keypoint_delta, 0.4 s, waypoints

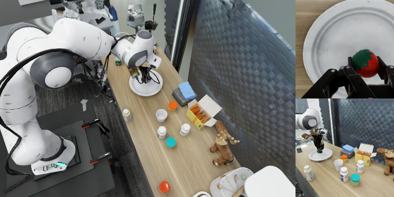R -18 823 643, -2 100 4, -38 -4 92, 43. Camera 873, 0 85 52, 100 0 0

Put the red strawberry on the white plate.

R503514505490498531522502457
